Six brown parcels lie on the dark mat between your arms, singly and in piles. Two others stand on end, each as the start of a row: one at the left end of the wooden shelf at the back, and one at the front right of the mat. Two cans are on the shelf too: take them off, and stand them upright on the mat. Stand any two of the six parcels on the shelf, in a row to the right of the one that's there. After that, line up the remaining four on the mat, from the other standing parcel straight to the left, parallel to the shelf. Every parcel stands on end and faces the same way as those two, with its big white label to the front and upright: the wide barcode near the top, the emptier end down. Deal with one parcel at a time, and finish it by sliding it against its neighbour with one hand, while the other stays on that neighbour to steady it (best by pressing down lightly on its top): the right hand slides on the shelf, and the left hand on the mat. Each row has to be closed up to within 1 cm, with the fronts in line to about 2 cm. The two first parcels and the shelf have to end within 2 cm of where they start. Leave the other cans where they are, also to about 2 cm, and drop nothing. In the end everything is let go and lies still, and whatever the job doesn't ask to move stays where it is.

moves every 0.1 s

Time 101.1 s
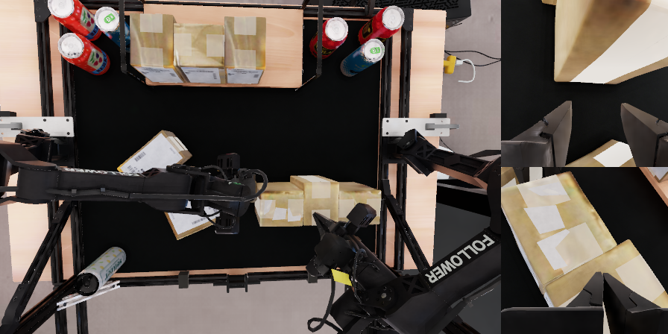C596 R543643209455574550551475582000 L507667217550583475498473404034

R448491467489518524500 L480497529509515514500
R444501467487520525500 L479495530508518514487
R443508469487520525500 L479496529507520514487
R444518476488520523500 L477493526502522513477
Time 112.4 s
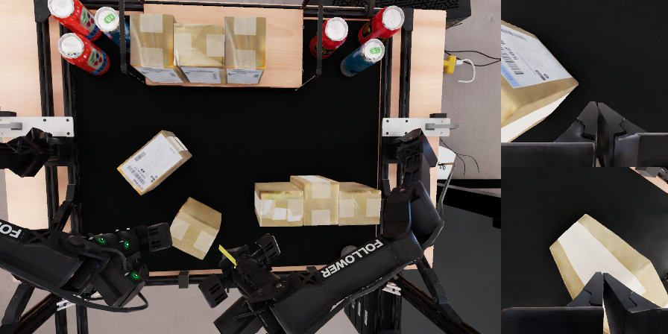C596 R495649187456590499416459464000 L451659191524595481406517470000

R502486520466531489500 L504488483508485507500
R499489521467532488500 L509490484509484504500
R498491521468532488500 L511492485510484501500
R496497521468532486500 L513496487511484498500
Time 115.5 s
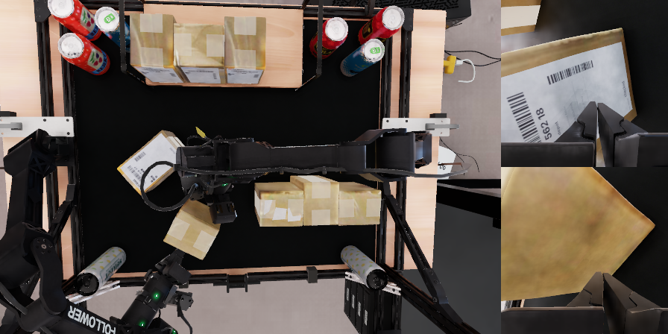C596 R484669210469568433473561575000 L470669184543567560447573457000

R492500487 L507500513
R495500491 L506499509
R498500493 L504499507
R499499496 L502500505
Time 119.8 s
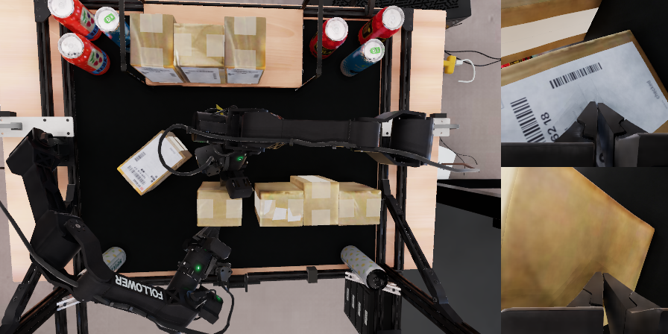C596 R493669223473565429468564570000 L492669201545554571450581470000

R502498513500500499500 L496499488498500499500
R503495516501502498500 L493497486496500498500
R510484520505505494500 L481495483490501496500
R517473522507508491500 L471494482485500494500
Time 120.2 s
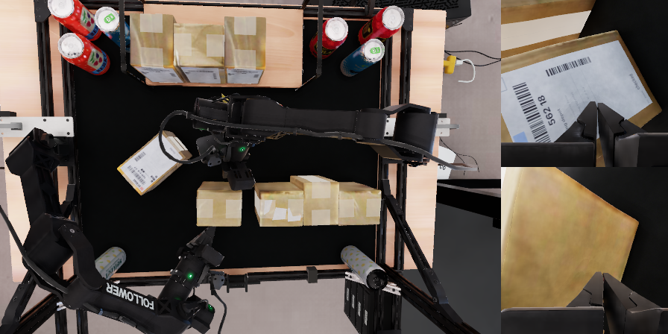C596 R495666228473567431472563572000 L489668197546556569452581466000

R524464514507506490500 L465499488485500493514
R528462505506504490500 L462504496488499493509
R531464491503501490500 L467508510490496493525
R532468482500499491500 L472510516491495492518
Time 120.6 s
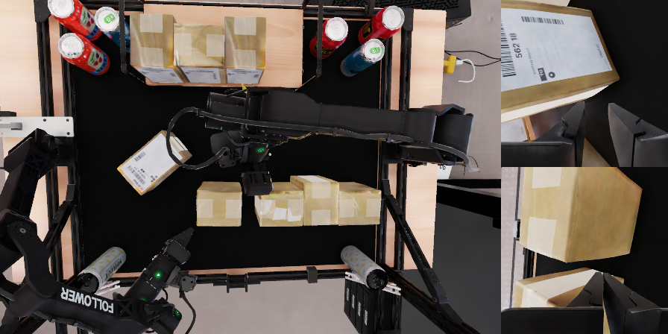C596 R507649230481576438485560578000 L473669196552562559463578449021

R535477473499496490500 L482511525491493490519
R539482467498493488500 L489510529490492487509
R539494467498492486500 L504507530491491484505
R538503469499493484500 L514506530493492483500
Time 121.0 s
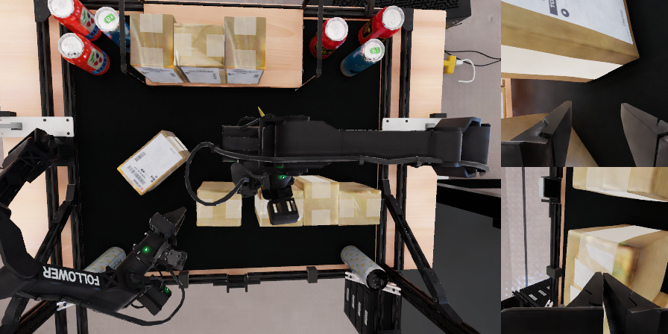C596 R522643217500576436488564576000 L471672207557559557485576437035

R529510478501495486500 L518505524497494486500
R522512485501496489500 L516504518499496489500
R512515493501498494500 L510502508500498494500
R505518498501499497500 L503501504
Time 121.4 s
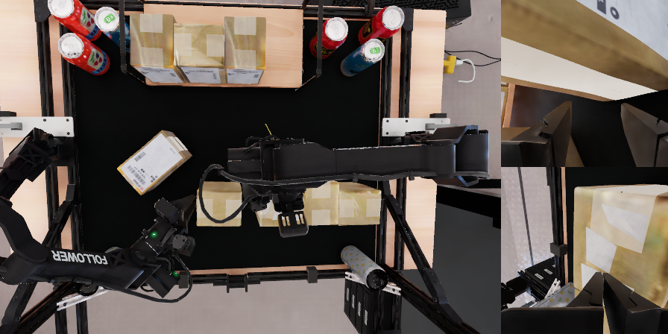C596 R530648212513576437493564576000 L476674213562552559498576435035

R501515500
R501512501
R501507501
R500504501
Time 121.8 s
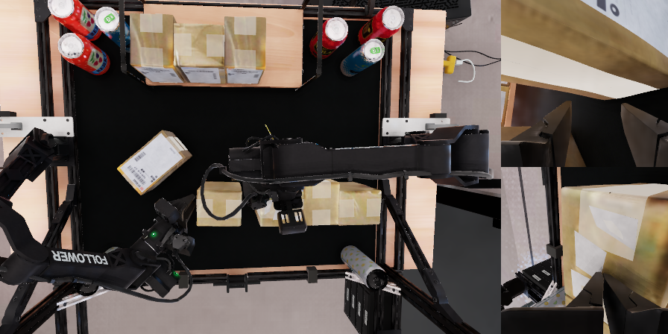C596 R530650212512576436493565576000 L476674213561552559497577436035

R499503500
R500502500
R500502501
R500503500
R500503500
R500503501
R500503501 L504500501
R500503500 L508500501
R500503501 L511500499
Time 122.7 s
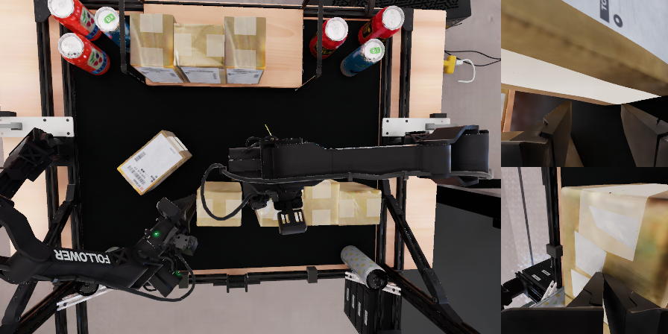C596 R530650211512576436493565576000 L477673213561552559498576435035

R500503501 L511500500
R500503501 L514500499
R500503500 L518500499
R500502500 L519499499
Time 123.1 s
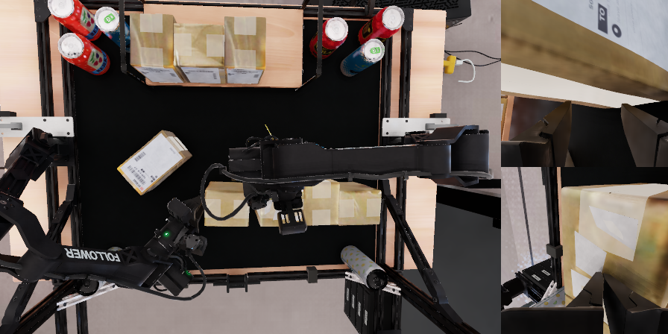C596 R530650211512576436493565576000 L483674213562552559498576436035

R500503501 L519499498
R499503501 L516499498
R500503500 L511500500
R500503500 L507500500
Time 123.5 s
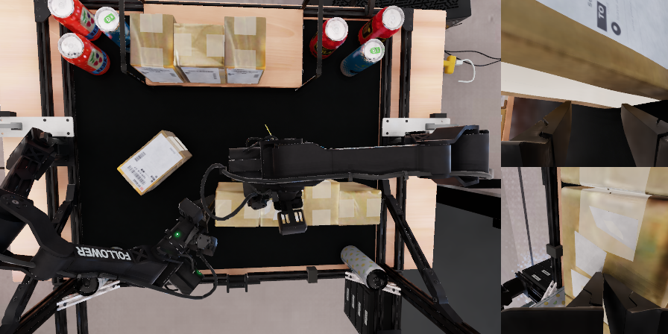C596 R530650211513576436493565576000 L489674213561552559497577436035

R500503501 L506500500
R500502501 L505500500
R500503501 L502500500
R499503501
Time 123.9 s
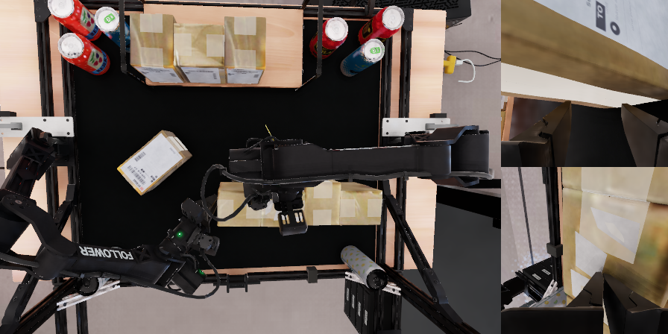C596 R531650211513576436493565576000 L490674213561552559497577436035

R499503501
R499503501
R500502501
R500503501
R499503502
R499495501 L496500500
R499488501 L490500499
R495486501501500502500 L487499503498501503500
R492487500501500503500 L487496505495501506500
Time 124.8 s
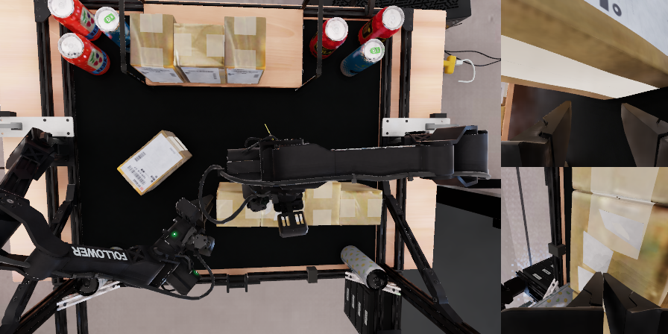C596 R529647212512577437492564577000 L487673213561555558495575434035

R475487502506501511500 L483488516486504515500
R461485505510501517500 L478479524478507522500
R447487508515503521500 L472470532469513523500
R438492509518505522500 L468464534464516520500
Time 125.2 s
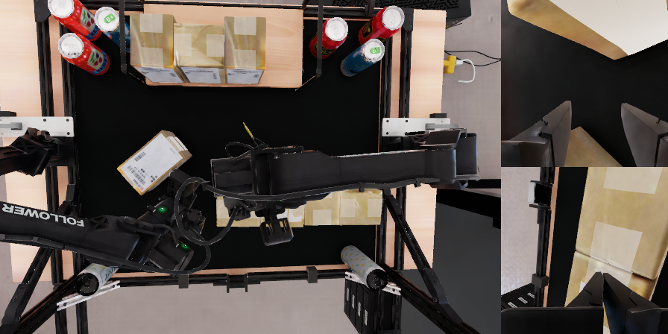C596 R512642214491586450480548586000 L477663223546584527471544415035

R435498511520507522500 L463466536465518512485
R435502511520508520500 L459471535467518506485
R440506512518509517500 L457483533473515500478
R444508512518510516500 L457490531477512496486
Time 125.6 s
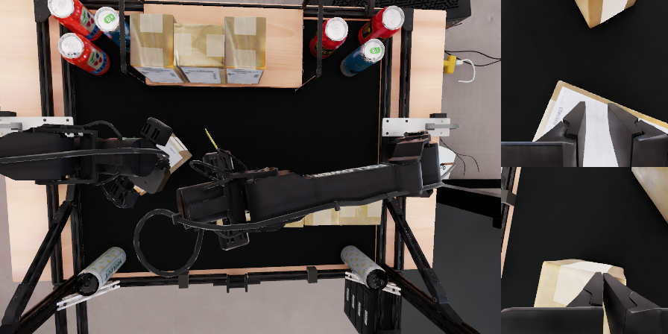C596 R488644218463590476480517596000 L461653237542588478451502413011

R451512511518510514500 L457500528481507493486
R455514511518509513500 L459503527484503491494
R460516509519505512500 L463505523488499487500
R463517509521503511500 L467506522491496485500
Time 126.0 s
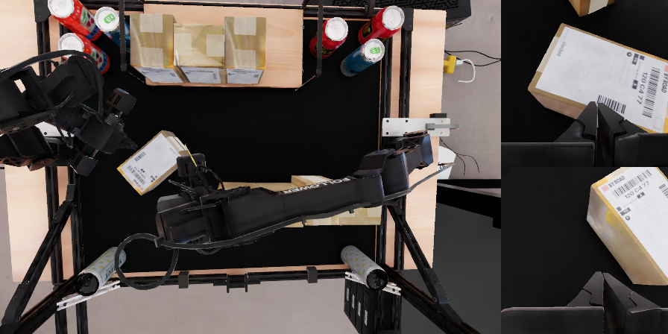C596 R470651221446584503488489599000 L445653248554574460449492414000

R474522508524498507500 L473507519496494484500
R482525506526494503500 L477506517499492484500
R491522504520494499500 L484505511500493488500
R496515501514495498500 L491503507500495493500
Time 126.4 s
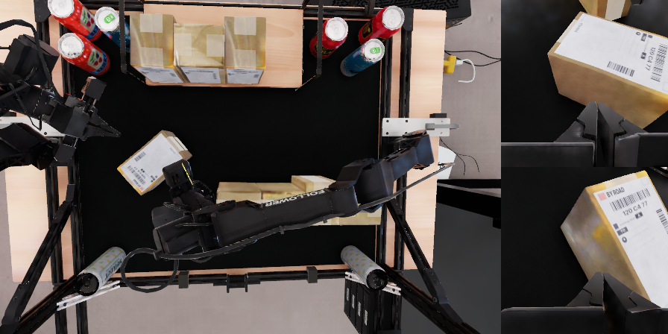C596 R464659223442578523481459589000 L437655254571561465456500410000

R499507500506497499500 L497501502501499497500
hold
hold
hold
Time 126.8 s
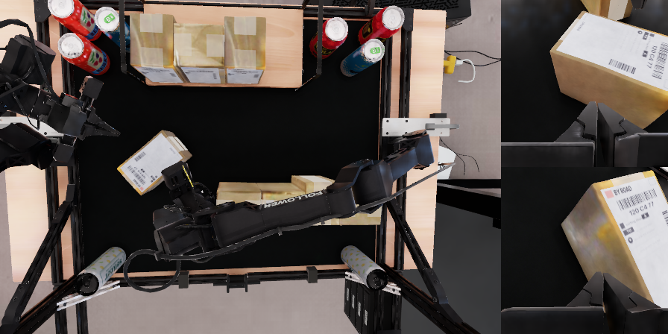C596 R464660223441577524479456587000 L436655254572561466457500410000

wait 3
R495498498495503503500 L501504500501501500500
R489497497491506507500 L502508501503502499500
R486499489486504508500 L504523501508507499500
R486503481484500506500 L507536502513511498500
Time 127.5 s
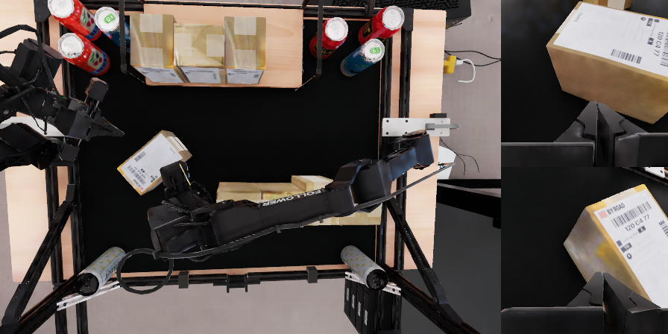C596 R460659222437575520487464592000 L437659254572561466454506412000

R492513487492495501500 L508535497513513497500
R498519497502493498500 L507529493510512495500
R504527512511495495500 L507516489505511494500
R507530522515497493500 L505508486501510494500
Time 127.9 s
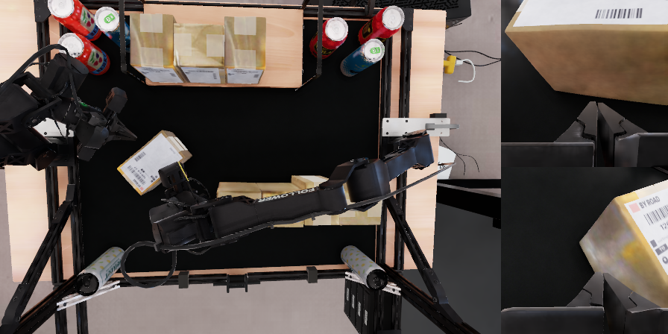C596 R459667221438577515479465591000 L440671251569562462439521424000

R506524521513499494500 L504501487499507495500
R505516516509499495500 L502500490499504497500
R498507512504500498500 L505500491
R494503511 L508500490
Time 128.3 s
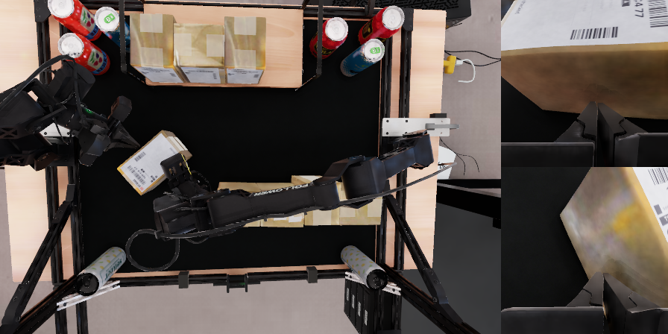C596 R460673227441578523476456587000 L442672246569559458435523427000

R493500511 L507500492
R494499508 L505500494
R497499506 L503499497
R498498506 L501499498
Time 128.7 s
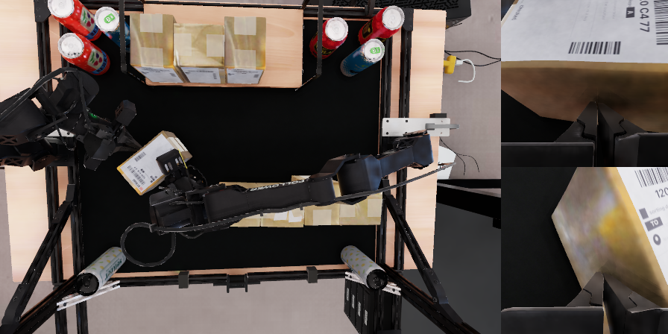C596 R459673229442578522475457587000 L444672245569560459436523427000

R499499508
R499499508
R498497508 L500498499
R499496509 L500497499
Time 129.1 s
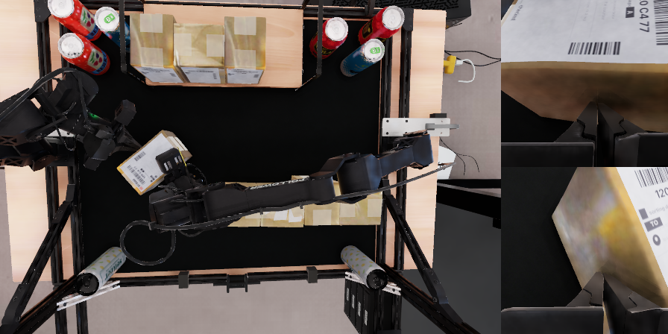C596 R459673229442579521474458587000 L443672245569560459436523426000

R499489508500502501500 L500489499499500500500
R500483508499504502500 L500481499498499500500
R501476509493513508500 L502476500488492503500
R504475510488522514500 L503475500479485507500
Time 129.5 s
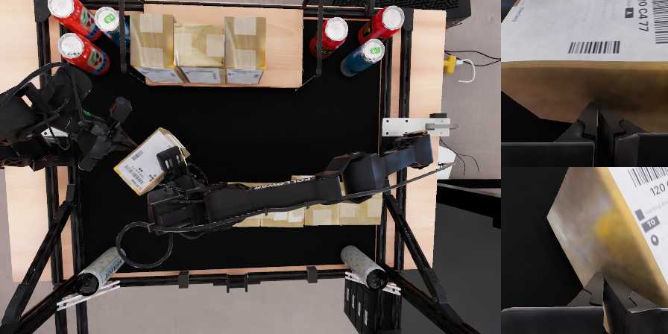C596 R459667230441578522480460589000 L443666245569560459439518423000

R504483509488520513500 L503481500481486507500
R503489508491514510500 L502489499486490505500
R501494508496507505500 L502495499494496502500
R499497507499504502500 L501497499
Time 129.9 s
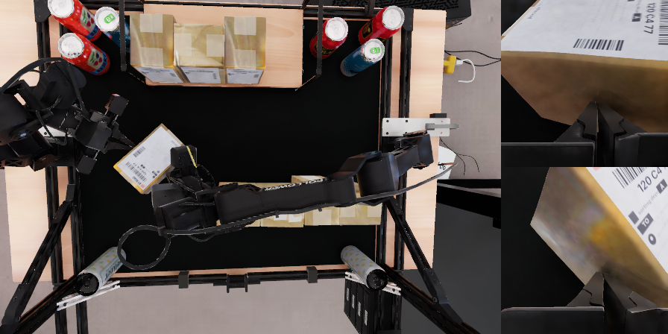C596 R460663231436573525505472596000 L444662246572557459453496412000

R498498506 L501498499
R498497507 L500498499
R498497507 L500498499
R499497507
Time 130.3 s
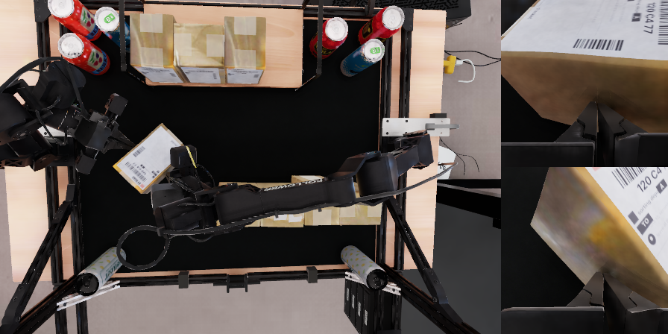C596 R460662231436573525505471596000 L444661246571557459453497412000

R499498506 L501498499
R499497505
R499498507
R498498505
R498499505 L501499498
R498497506 L501499499
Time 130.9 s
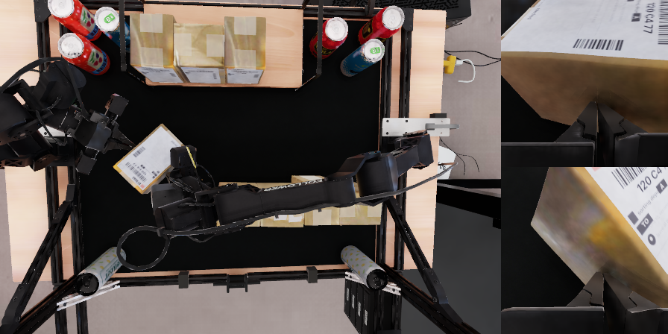C596 R460663231436573525505471596000 L444661246571557459452497412000

R499497506
R499497506
R499498506 L500498498
R498497506 L500499498
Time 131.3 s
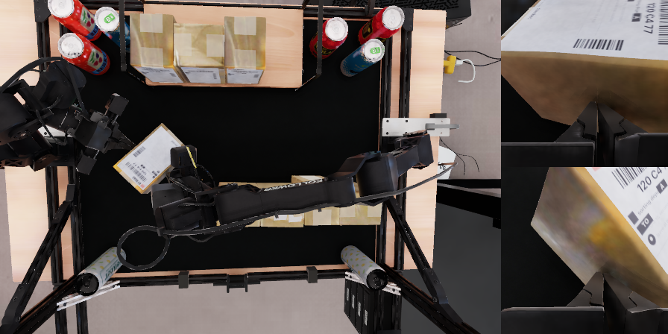C596 R460663231436573525505471596000 L444661246571557459453497412000

R501495508496507505500 L502495500493496502500
R503491508491512509500 L503492500486491505500
R506488510482519515500 L505489501476483510500
R508487511475524519500 L506487501470479514500
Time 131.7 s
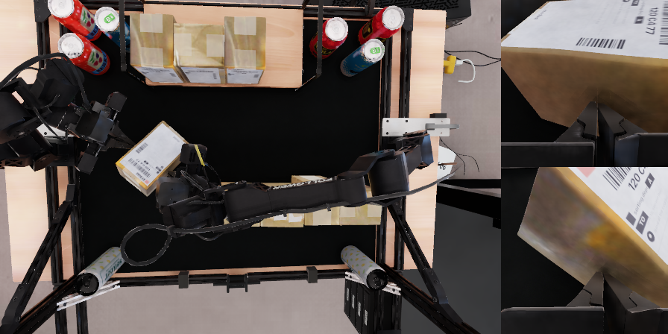C596 R462660232431568526526490596000 L446659246573555459470472409000

R510488512470524520500 L508488502467477516500
R511489512468523519500 L509490502468477517500
R511494511466520515500 L509494501468477518500
R511496509464519513500 L509497500469477519500
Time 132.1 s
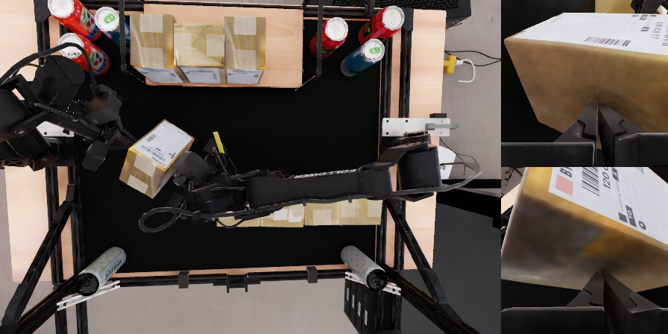C596 R467657235425563520552538576000 L449656247574554460510432428000

R510501509462518510500 L509501500470476520500
R510505508461517507500 L509505500471477522500
R508511508463515503500 L508511500474479520500
R506517506466513500500 L507517499478481518500
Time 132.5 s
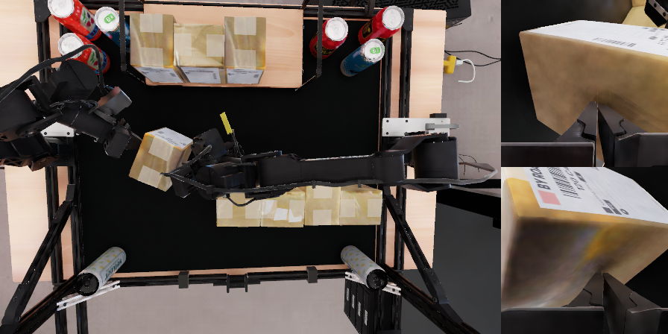C596 R471660237424565506563571532000 L452660247570560461550420466000

R502517503479508500500 L505517499487489511500
R500515503492504501500 L503516499495496504500
R499511503 L502511500
R499508502 L501509499
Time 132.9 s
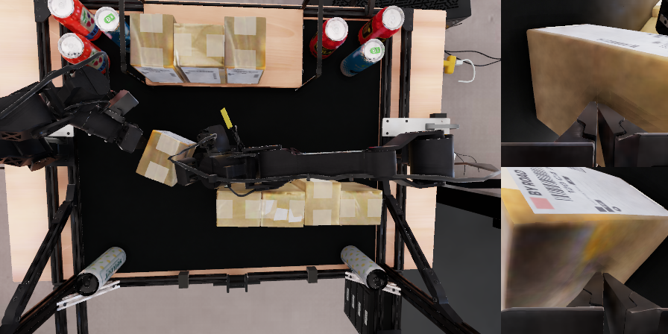C596 R472666238425566502565574519000 L452666247569562462557421476000

R498503503 L501504500
R499501502
R499498503
R499500503 L501498499
R499499502
R499499503 L501498499
R499499502 L501498500
R499499503
R498498502 L501498500
R499499502
R499498502
R499499503 L501498500
R499499502 L501498499
R499498502 L501499499
R503500498 L497500501
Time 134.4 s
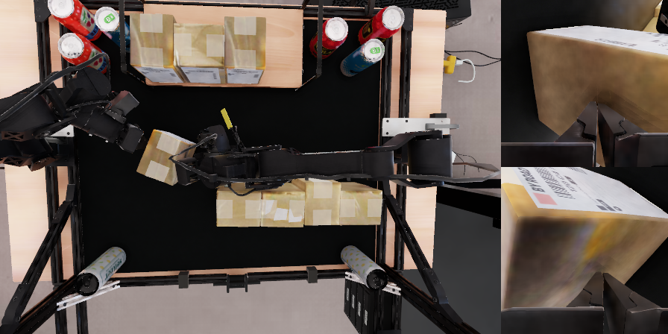C596 R472667238424566502565574519000 L452667247569562462557422476000

R507503494 L494501503
R511500496502496498500 L490504502502500505500
R513497498504491495500 L487507499504499510500
R517487503511480493500 L481506494512501516500
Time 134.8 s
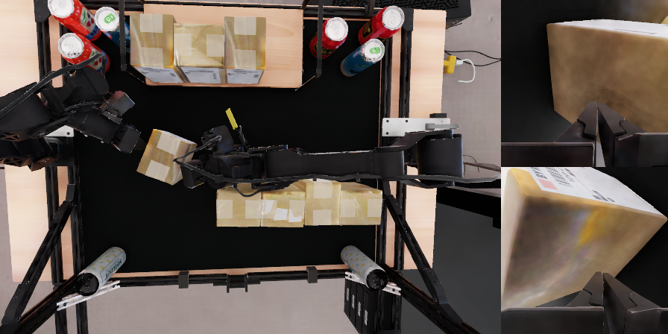C596 R476665237427568499565571528000 L448668247563569464563428472000

R521481506517472492500 L474506490518504521500
R518474509522465495500 L475497485522510518500
R513471509524461499500 L478491483524514514500
R506472512527460504500 L487485480523519507500
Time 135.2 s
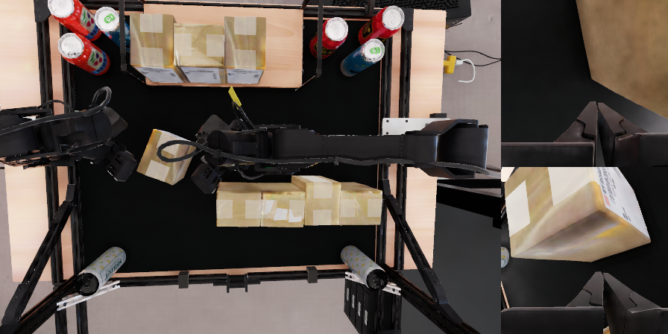C596 R482655241434574485542553574000 L439667240540590480570456443000

R501473514527461508500 L491484479523521503500
R496477517528463510500 L497482477522522498500
R494481519529463511500 L500482476521523495500
R493488521529464512500 L507481478523521490500
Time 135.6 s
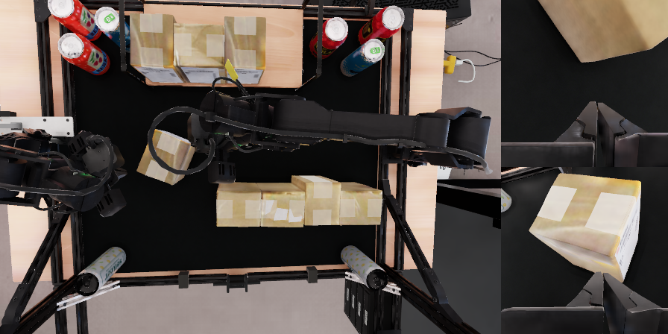C596 R480646248434571476489522597000 L438660231538592496546478414000

R491491523529465513500 L512480479524519486500
R490494525530465514500 L518475480525515480500
R489496526530466515500 L521471481525512476500
R490498523527470514500 L519470483523509475500
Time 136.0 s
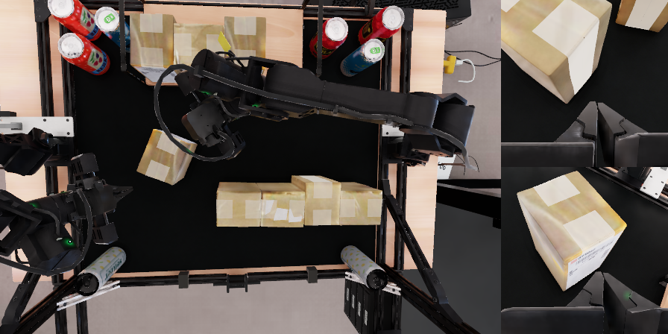C596 R476644258433568471444479580000 L445650223563576516522502403000

R492499520523474513500 L516470485521506476500
R495499514516482510500 L510478489514503483500
R497500509510489506500 L506485493508502488500
R498500504504496502500 L502494497504501495500
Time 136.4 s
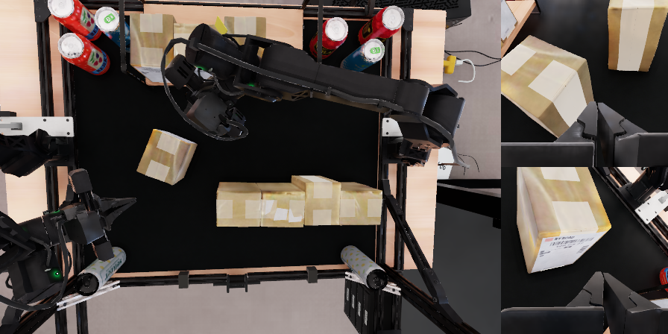C596 R474643264432566468431458559000 L449643219579557524519516403000

hold
hold
hold
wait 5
R499505501505497501500 L502507499500499501500
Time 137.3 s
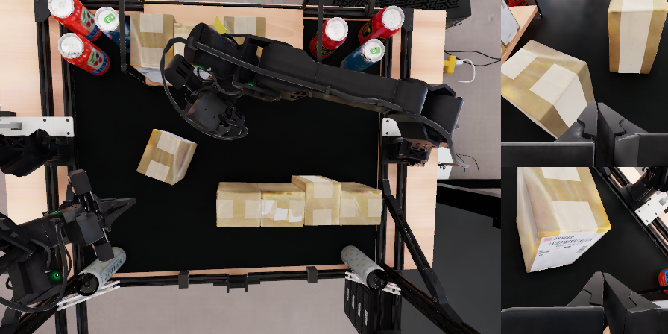C596 R474644264432566468431457558000 L449643219579556525519517403000

R497509501509494502500 L505514499500498502500
R493522501515489503500 L509529500501496504500
R490530501519486503500 L512539501501495506500
R488531492506490501500 L511533510502493504500
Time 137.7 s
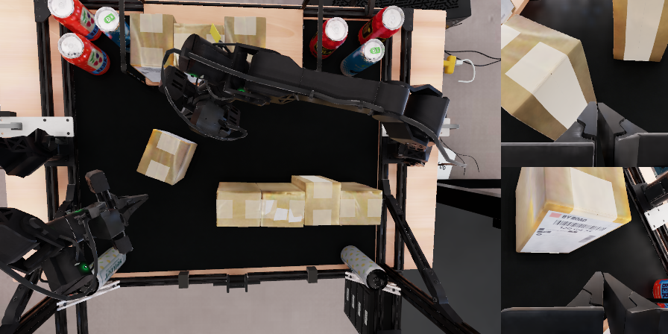C596 R472651264434569470426446540000 L452653219575560529523519404000

R488527484491497498500 L509522518504491501500
R491518484486501497500 L506511517504493499500
R494512487490501498500 L504505513503496499500
R494504489496501499500 L504501512
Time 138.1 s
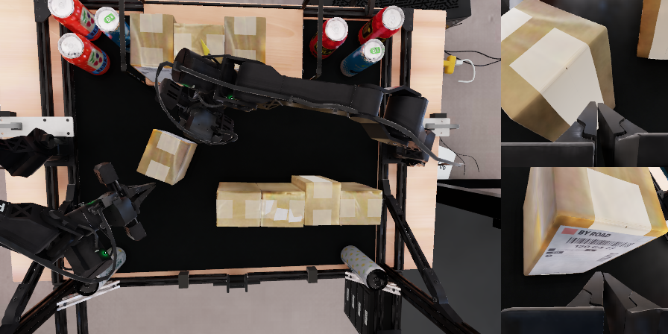C596 R468660258436566460424453545000 L455659226571559539532523408000

R494501488 L505500513
R496500489 L504500510
R498500492 L503500507
R498499494 L501500504
